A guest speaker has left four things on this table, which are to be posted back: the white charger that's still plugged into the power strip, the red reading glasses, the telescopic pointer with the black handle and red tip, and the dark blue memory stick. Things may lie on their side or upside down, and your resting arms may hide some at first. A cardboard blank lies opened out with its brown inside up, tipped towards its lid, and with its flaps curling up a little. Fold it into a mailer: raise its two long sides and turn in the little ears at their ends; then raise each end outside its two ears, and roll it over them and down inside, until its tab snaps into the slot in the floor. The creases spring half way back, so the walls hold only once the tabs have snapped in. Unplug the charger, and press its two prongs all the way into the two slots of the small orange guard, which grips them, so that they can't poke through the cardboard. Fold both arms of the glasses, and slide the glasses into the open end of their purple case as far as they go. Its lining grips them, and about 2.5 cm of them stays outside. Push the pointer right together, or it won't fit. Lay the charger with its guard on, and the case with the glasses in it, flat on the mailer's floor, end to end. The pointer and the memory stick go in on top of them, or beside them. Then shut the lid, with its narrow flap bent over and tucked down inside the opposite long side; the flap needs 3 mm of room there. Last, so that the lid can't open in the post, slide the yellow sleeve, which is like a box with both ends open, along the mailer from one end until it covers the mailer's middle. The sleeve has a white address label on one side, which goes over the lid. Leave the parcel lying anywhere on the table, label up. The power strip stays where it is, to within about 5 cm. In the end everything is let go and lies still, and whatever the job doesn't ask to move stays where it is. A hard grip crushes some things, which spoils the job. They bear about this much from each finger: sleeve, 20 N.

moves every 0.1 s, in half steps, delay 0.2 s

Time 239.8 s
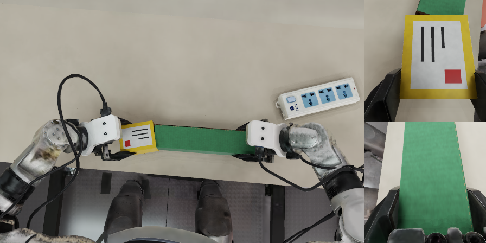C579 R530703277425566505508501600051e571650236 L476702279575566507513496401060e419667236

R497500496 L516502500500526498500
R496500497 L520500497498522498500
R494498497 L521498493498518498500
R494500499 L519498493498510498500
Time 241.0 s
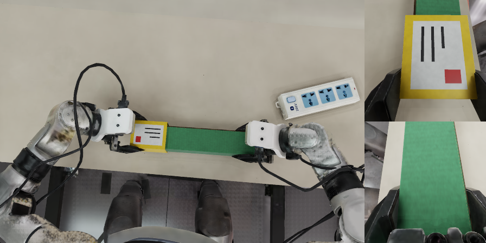C579 R529703277425566504507502600051e571650236 L482702280576565491492495400060e424670245

L504498497
L504498499
hold
hold
hold
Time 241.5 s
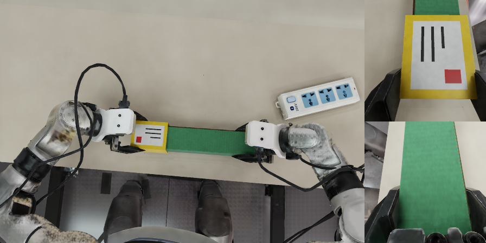C579 R529703277425566504507502600051e571650236 L483702280576565491492495400060e424670245

hold
R500500500 L514498498
R496500501 L526496497502500502500
R484500500 L538496495
R474502501 L544496494
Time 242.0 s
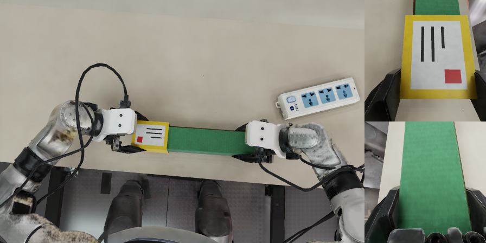C579 R529703277425566504507502600051e571650236 L484702280575565491492495400060e425670246

R466504501 L546500494
R466504501 L542502494
R478504499 L528502496
R480502499 L522502497
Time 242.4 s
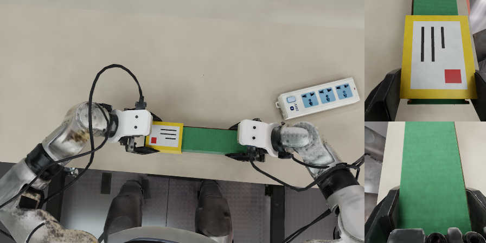C579 R525703277425566505508501600051e570650237 L492701279575565491491496400060e427671249

R482502500 L522502499
R480502499 L524500499
R484502500 L520502499
R488500500 L512502498
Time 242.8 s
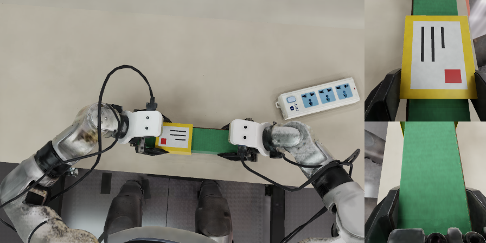C579 R521703277425566505508502600051e569650238 L496701279575565491492496400060e430673251

R490500499 L512502498
R488500500 L514500498
R484500500 L516500500
R486502500 L514500500
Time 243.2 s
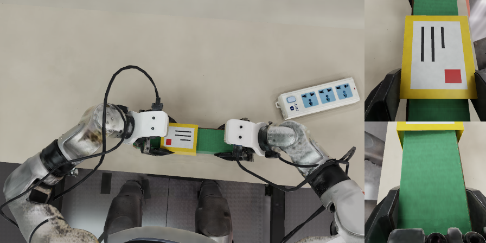C579 R519703278426567505508502600051e569650239 L499701279575565491492496400060e432673252

R490500499 L510502501
R496500499 L504502499
L502500500
hold
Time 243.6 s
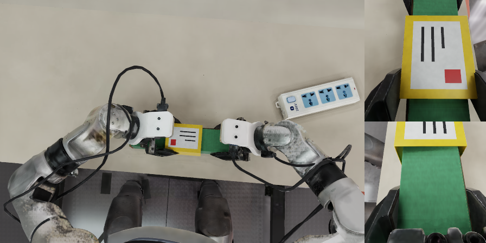C579 R518704278426567505507502600051e569650240 L501701278575565491492495400060e433674253

hold
R498512498500500502490 L500512502
R498524500501500504490 L502522502503500504500
R500522500 L502522500
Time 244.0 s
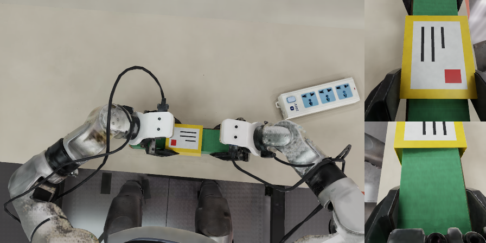C579 R517704278426567504507502600051e569651240 L501701278575565491491496400060e433674253

R504522501502500502490 L500522500
R504520499 L500520500500500502500
R502522500502500502490 L498522500
R502520500 L498520500501500504500
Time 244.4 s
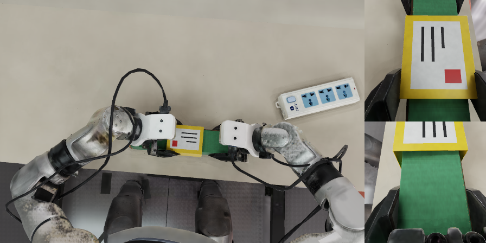C579 R517707278424565505508502600051e568653240 L502704278574566491491497400060e434675253

R504520499 L500520500
R504520499 L500520498
R504518499 L500518500
R502512498 L498514498
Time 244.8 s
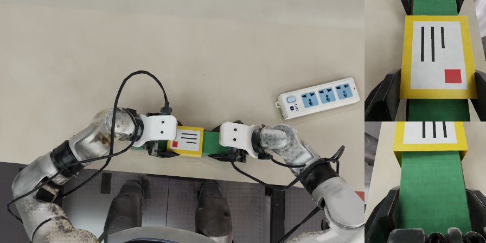C579 R517710278424564505508501600051e567655241 L502706278573568491491497400060e434676253

R502508498 L498508498
R502506498 L498506498
R502504498 L498506498
R502504498 L498504498
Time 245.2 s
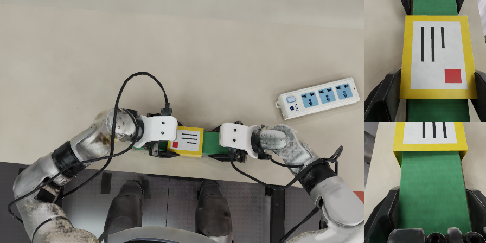C579 R517712278424564505508501600051e567657241 L502708278573568492491498400060e434676252

R502504498 L498504498
R502504498 L498504498
R502504498 L498504498
R502504498 L498504500
L498504500
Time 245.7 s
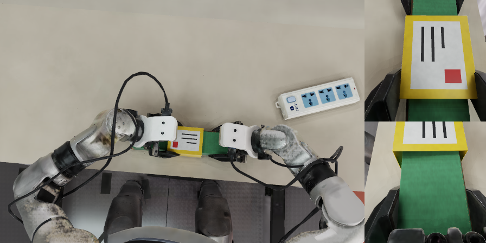C579 R517712278423564505508501600051e567657241 L502708278573568492491498400060e434676252

hold
hold
hold
hold
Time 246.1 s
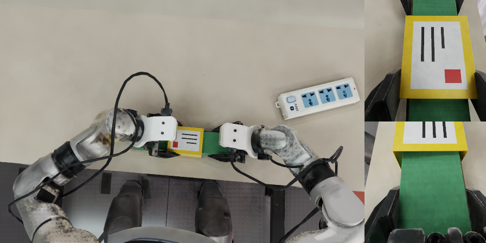C579 R517712278423564506508501600051e567657241 L502708278573567492491498400060e434676252

R502500500500500500516 L500502498498498500516
R502500500500500502516 L500502498498498500516
R500498500502500502511 L502496500502500498510
R498496502 L504492501
R498496502 L504494501
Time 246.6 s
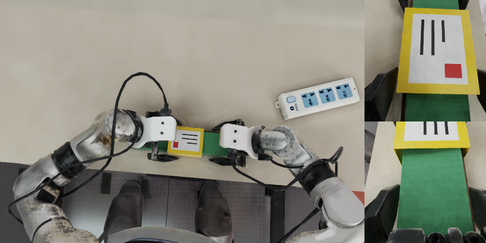C579 R517713277424564505508501600065e567657241 L501710278572568491492495400074e434677252

L502494502
L502496502
R534468499 L468466504
R570440495 L434436507
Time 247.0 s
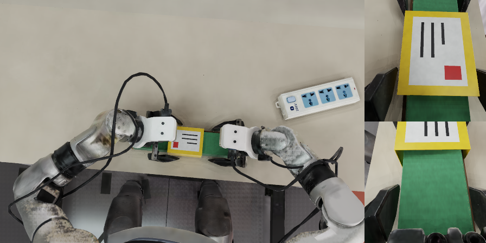C579 R517712277423564505507501600065e567656240 L501709278573568492492496400075e433676251

R588418494 L414416503
R582412493 L415410501
R550442497 L448440501
R520472501 L482468498
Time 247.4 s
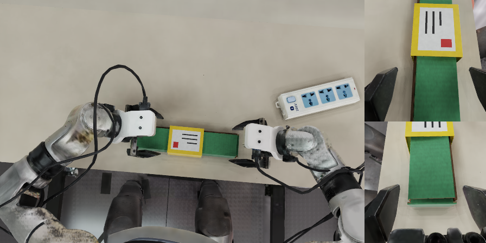C579 R530703276424565506508500600065e571651235 L489700280572569493493498400075e427670249

R501492504 L500490498
R501494506
R501494504
R499496504
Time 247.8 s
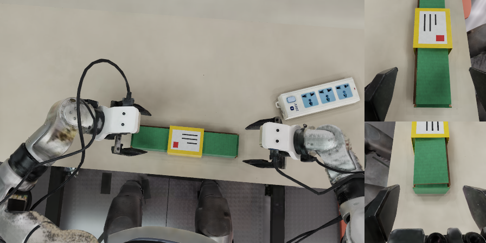C579 R534698276424564505507501600065e572648233 L485694280573568493492498400075e424666247

R501496504
hold
hold
hold
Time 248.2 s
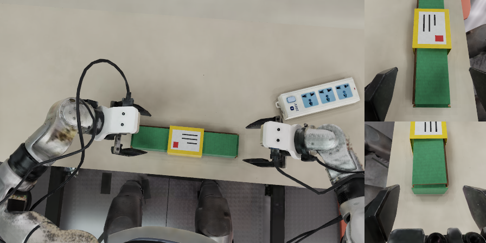C579 R534698276423564505507500600065e572648233 L485694280573568492492498400075e423666247

hold
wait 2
L508508503500500500460
L515514506500500500460
L517522506500500502460
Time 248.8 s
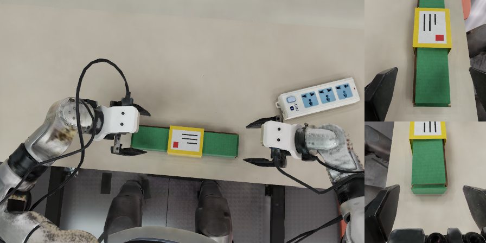C579 R535697276423564506508500600065e572648233 L485694280573567492492497400068e424666247

L515526506500500502471
L513528506500500502479
L513526506502500502490
L511526505
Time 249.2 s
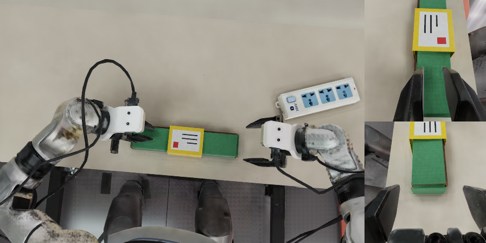C579 R535697276423564506508500600065e572648233 L487697280574567491492496400015e425668248

L506524503
L504524501
L502518500
L504516497
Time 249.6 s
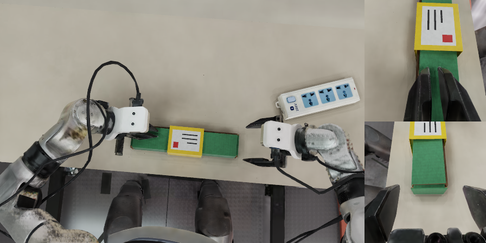C579 R535697276423564506508500600065e572648233 L489700281574567492492496400008e427670249

L504518497
L504520499
L502520500
L500516498
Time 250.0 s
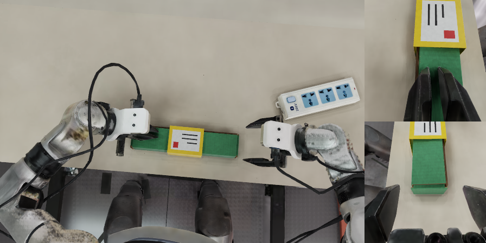C579 R535697276423564506508500600065e572648233 L489703281574567492492497400008e427671248

L500512498
L499512496
L499512496
L499512496
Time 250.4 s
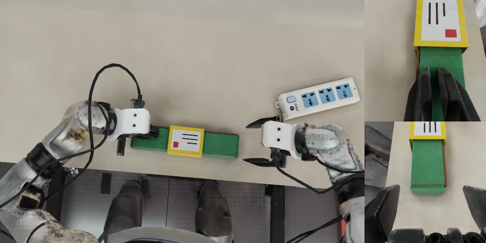C579 R535697276423564506508500600065e572648233 L489704281574566492491498400008e427672248

L499512496
L499510496
L499510496
L499510496
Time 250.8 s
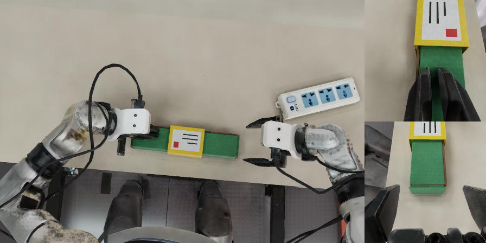C579 R535697276423564506508500600065e572648233 L489704281574566493491498400008e427672248

L499510496
L499510496
L499510496
L499508496
L497508496
L499508496
L499510496
L497480496
L494452497
L466440499498500502531
L446432501501504496531
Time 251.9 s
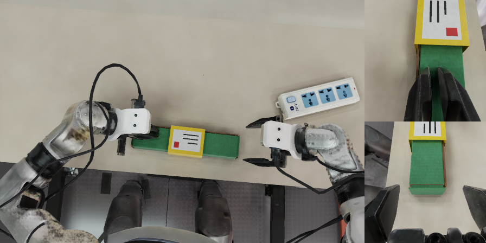C579 R535697276423564506508500600065e572648233 L488703281573568493493497400008e427671248

L430436505501504494540
L426436506501504494534
L454454506503502494521
L484470504505502493506
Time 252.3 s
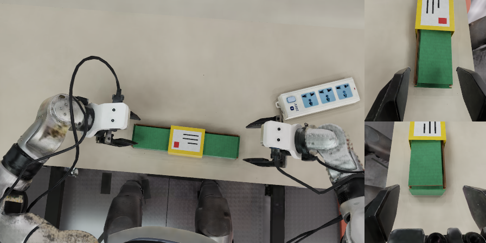C579 R535697276423564506508500600065e572648233 L477695281571569491493495400055e422664246

L503484504503502496500
L503488504
L500490502
L500490502
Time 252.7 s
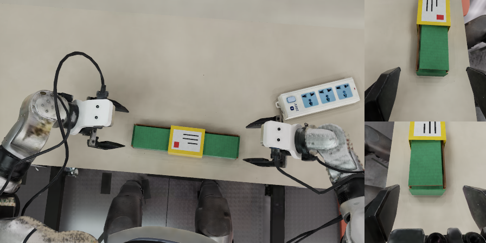C579 R535697276423564506508500600065e572648233 L473691282572568492492496400069e420662244

L500492502
L500494502
L500496502
hold
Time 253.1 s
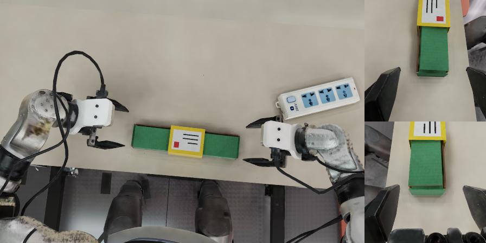C579 R535697276423564506508500600065e572648233 L473690282573568492492496400069e420661244

hold
hold
hold
hold
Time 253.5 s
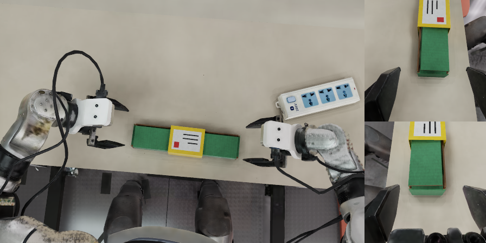C579 R535697276423564506508500600065e572648233 L473690282573568492492497400069e420661244

hold
hold
hold
hold
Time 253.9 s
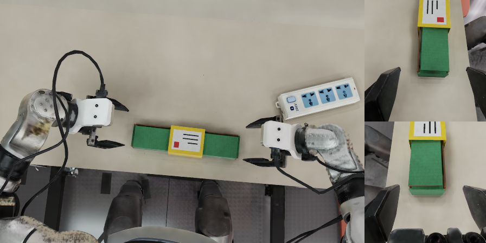C579 R535697276423564506508500600065e572648233 L473690282573568492492497400069e420661244

hold
hold
hold
hold
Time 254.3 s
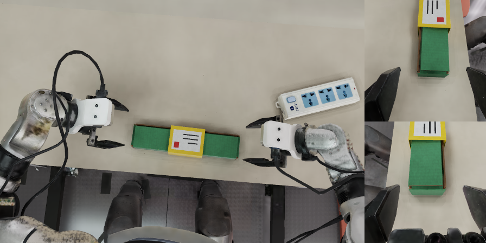C579 R535697276423564506508500600065e572648233 L473690282573568492492497400069e420661244

hold
hold
hold
hold
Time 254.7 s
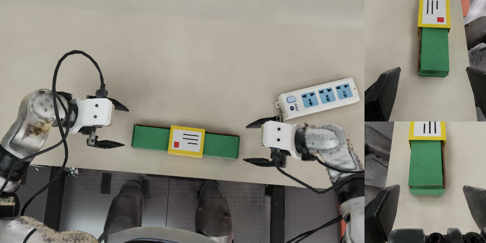C579 R535697276423564506508500600065e572648233 L473690282573568492492497400069e420661244

done
